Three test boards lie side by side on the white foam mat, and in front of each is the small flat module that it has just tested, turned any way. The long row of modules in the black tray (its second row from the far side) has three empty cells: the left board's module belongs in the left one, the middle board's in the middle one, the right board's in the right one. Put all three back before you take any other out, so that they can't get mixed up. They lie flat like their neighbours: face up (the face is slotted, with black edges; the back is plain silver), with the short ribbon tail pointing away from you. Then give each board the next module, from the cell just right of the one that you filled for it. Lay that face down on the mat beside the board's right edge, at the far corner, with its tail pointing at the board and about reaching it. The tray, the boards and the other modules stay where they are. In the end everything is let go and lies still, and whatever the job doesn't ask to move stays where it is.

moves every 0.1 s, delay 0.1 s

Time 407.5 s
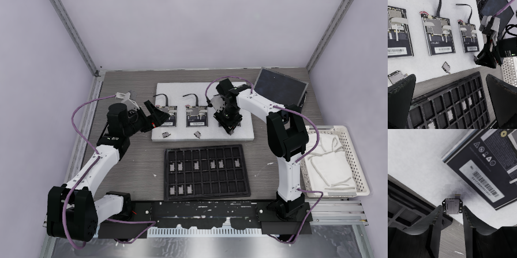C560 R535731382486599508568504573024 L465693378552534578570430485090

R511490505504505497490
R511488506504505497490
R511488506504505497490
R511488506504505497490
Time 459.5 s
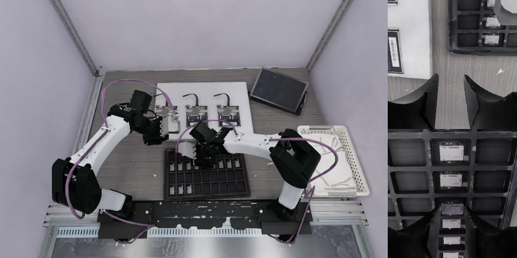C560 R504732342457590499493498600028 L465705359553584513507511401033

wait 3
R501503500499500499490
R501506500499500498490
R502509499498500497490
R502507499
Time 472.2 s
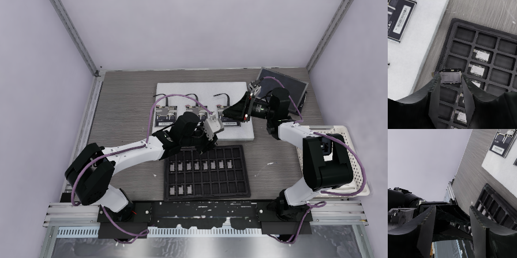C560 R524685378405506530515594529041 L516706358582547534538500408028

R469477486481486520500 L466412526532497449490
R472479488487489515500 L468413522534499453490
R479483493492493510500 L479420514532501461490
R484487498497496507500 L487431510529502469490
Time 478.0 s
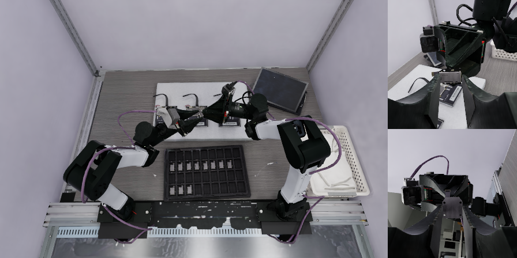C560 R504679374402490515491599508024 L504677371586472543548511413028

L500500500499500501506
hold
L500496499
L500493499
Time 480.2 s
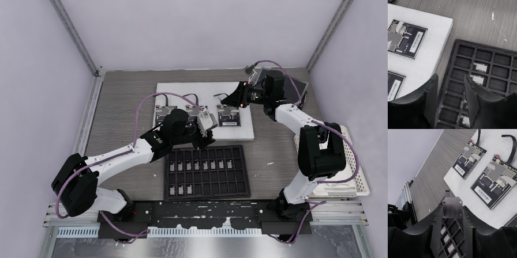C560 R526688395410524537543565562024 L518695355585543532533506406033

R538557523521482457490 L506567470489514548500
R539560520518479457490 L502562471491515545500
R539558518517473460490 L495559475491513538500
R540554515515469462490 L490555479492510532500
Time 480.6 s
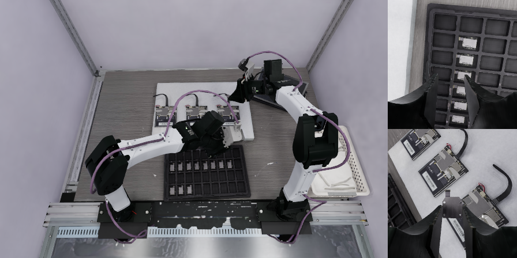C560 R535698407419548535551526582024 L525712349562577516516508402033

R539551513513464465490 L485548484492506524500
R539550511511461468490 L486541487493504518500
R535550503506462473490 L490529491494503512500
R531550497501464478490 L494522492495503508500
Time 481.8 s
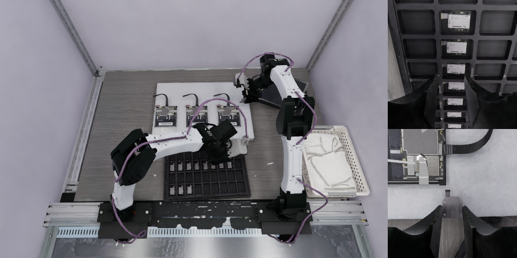C560 R553723420439579505497491599024 L521728345539592506508503400033

R500509487493500501490 L500502496
R500509489493500501490 L501499498
R500509490494500501490
R499508493495500501490
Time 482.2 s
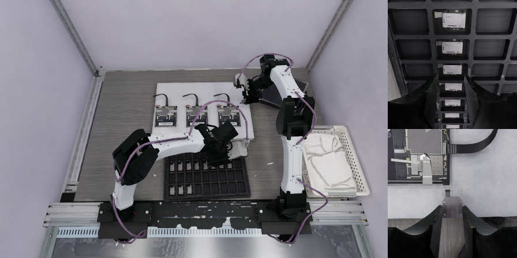C560 R554725418439579502496494600024 L521729344538593505507502400033

R498503496
R498500498
R498498500
R499498501
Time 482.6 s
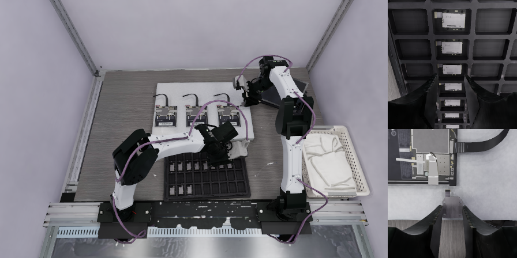C560 R554726417439579500496497600024 L521729344538593504507502400033

R498498501
R498498501
R498498501
R499498501
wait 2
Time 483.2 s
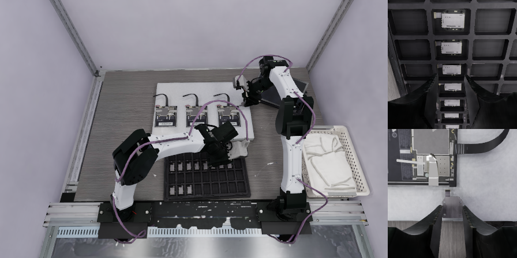C560 R553726416439579500496497600024 L521729344538592504507502400033

hold
R501503499 L499506500499500501500
R502507498499500500490 L498511499498500502500
R502509497 L498514499498500503500
R502508497 L497517499498500504500
R502509497498500499490 L496518499498500504500
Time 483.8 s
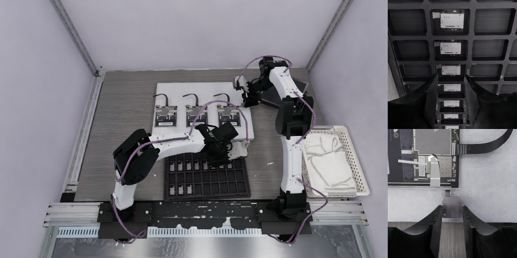C560 R553727416438579499496498600024 L520730343537593503507500400033

R502510497 L497516499498500504500
R502508499 L497514499498500503500
R502509498 L497514499498500503500
R502510498498499499490 L496515499498500504500
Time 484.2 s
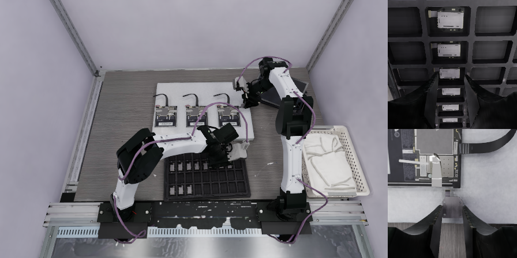C560 R553728415438579499496499600024 L520733343535594502507499400033

R502510498 L497513499498500503500
R502508499 L497510500
R502505501 L497507500
R502502501 L498506500
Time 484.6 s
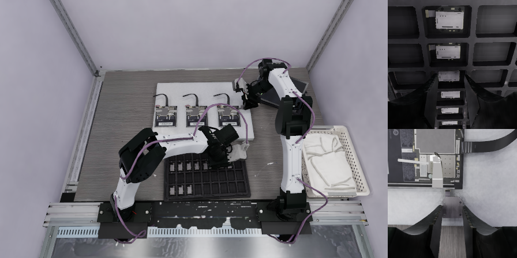C560 R553730415438579497496501600024 L520735343533594501507498400033

R502501502 L498506500
R502500501 L498506500
L497506500
L497505499
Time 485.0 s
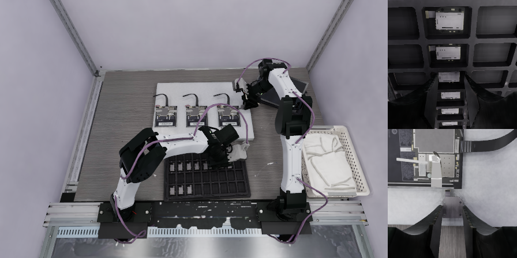C560 R554730415438579497496500600024 L520735343533594501507498400033

L498504499
L498504498
L498503498
L498502498
L498501499
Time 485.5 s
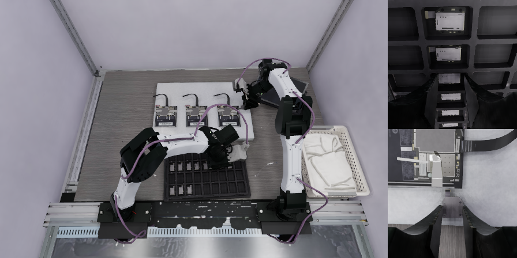C560 R554730415439579497496500600024 L520736343532595500507498400033

L498501499
L498501499
L498501498
L499501498
L498501498
L498501499
L498501499
L498501499
R500500501500500500521 L499501498500500501492
R500500501500501500521 L499501498500500501492
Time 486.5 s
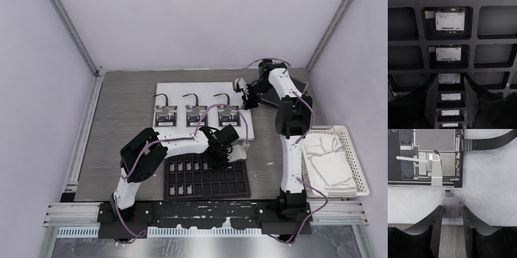C560 R554730415439579497496500600025 L520736343532595500507498400032

R500500500500501500517 L498501499500500501484
R500502499 L498501501501499500486
R500502499 L498501501501499500487
R500502499 L499501501501500500492
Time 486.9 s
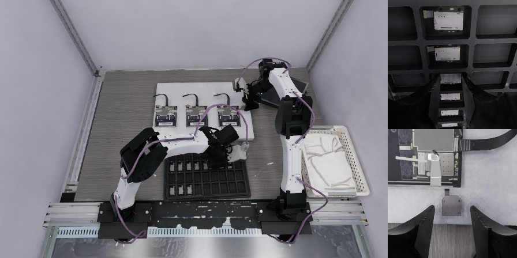C560 R554730415439579497496500600044 L519736343532595500506497400028

R500502498 L498501501500500501492
R499486500503500501500 L502486503503500497492
R499469503507500501500 L505471504505500493490
R499459505510500501500 L507463505506500491490
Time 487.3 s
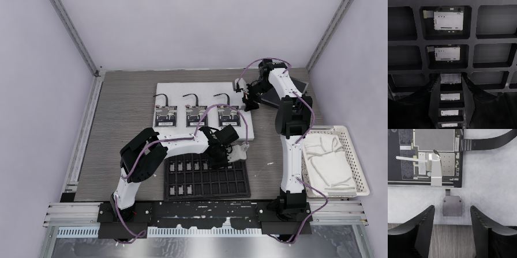C560 R554730415439579497496500600044 L519736343532595500506498400028

R499450507512500501500 L509454507507500489490
R499446506513500501500 L512450509508499488490
R500449505512500501500 L511451508508499488490
R497460501508504503500 L507457509506499489490
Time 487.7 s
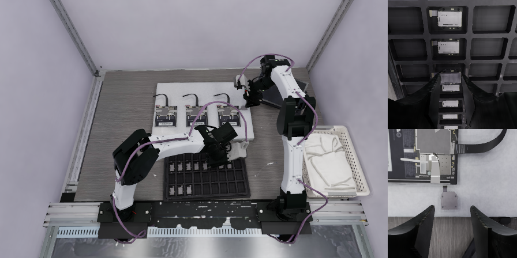C560 R554722416439579502496494600044 L520729343538592503506501400028

R495469497505507504500 L504461511505498490490
R490471491501515509500 L498458515505494485490
R485467489499521513500 L493453519506491479490
R478459486498529520500 L489444525508487468490
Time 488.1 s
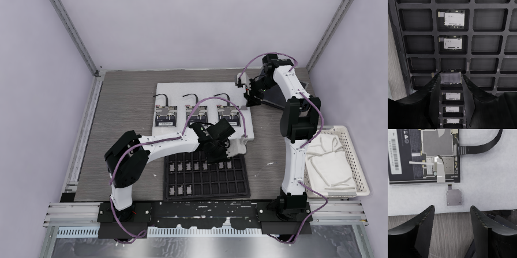C560 R554718413438578506504495600044 L519723344543590506509503400028

R472451487497534526500 L493434532511484458490
R468447487495535531500 L498428535514484450490
R466445490493534535500 L501425537517485447490
R464447490490531538500 L503422537520487445490
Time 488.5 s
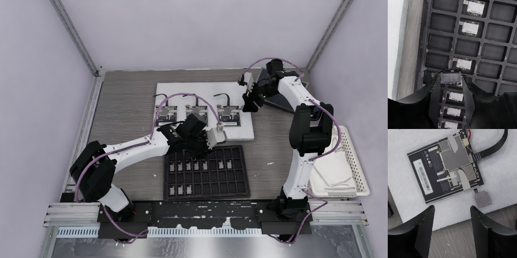C560 R549712403431569521536509593044 L508713349564574520527503404028

R464450486487527541500 L502419537522489444490
R464449483485523542500 L500413538527492444490
R464447481484518543500 L497407538531495444490
R464444480482513544500 L498403537535498448490
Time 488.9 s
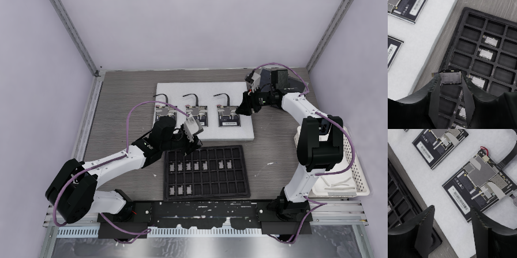C560 R541705395419547534556545570044 L502704359584533542545499410028

R463443478481509544500 L497401534537499451490
R462444475479503543500 L501409529535501458490
R461444472478498542500 L503421523532501465490
R460443469477492540500 L505434515526501474490
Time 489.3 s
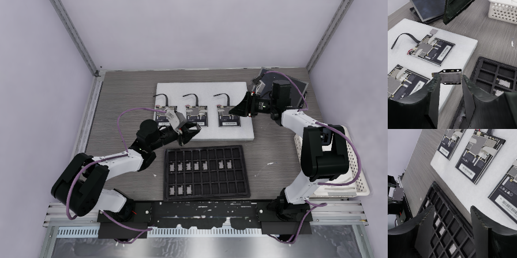C560 R533698388411527537543576548044 L502692368588499548548502412028

R462443466476489538500 L506442507521501481490
R462447466476486534500 L504449503517501487490
R463455467476485530500 L503458503513500490490
R466463473481486523500 L502466504511500492490
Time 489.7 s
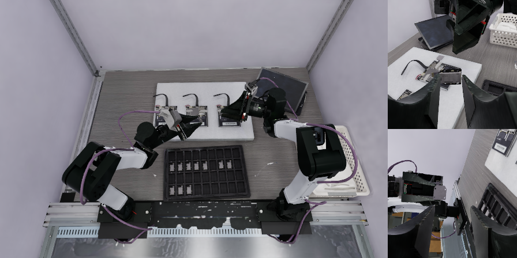C560 R522688380404504527511597523044 L503685370587482546547506412028

R470467478486488518500 L502469505509499493490
R478473486494493512500 L501471505509499494490
R483479492499496508500 L501471505508499494490
R490484497502499505500 L501473505508499494490
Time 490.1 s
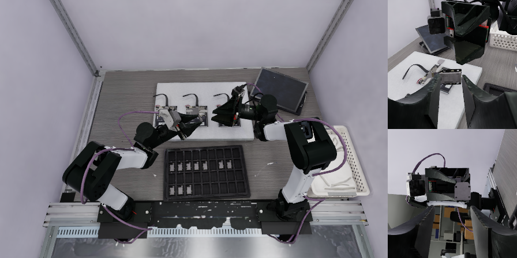C560 R514682374402493516494600504044 L503683370587479545547508412028

R493487500504500504500 L501479504506499496490
R495489502505501503500 L500489502503500498490
R496490503506501503500 L500498501
R496490503506501502500
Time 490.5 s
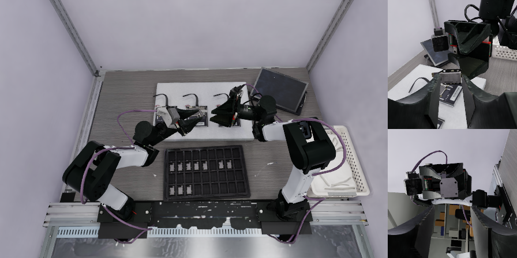C560 R513681373401492515492600501044 L503676371586472543548512413028

R496490503506501502500
R496490503506501502500
R497491502506501502500
R498495502504501501500
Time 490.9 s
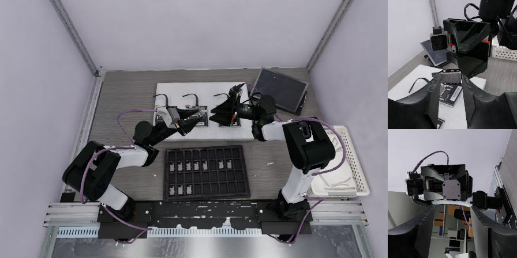C560 R512679373402490515490599505044 L504676371586472543548512413028

R500498501
R500501501
hold
hold
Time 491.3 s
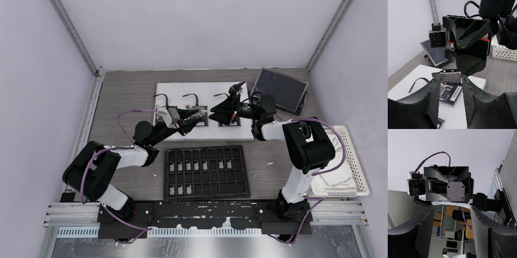C560 R511678374402489515490599507044 L504676371586472543548512413028

R496501501
R493501501
R489501501500500500500
R488503502
R489504502499501500500
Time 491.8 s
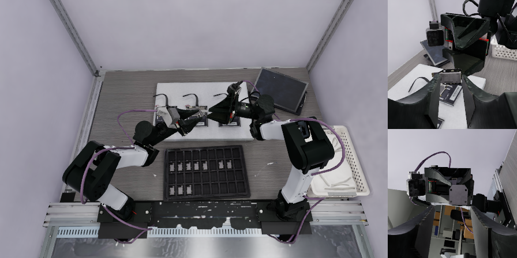C560 R509677374402488514489599509044 L504677371586473543548511413028

R490503503
R493503503
R493502503
R492502503
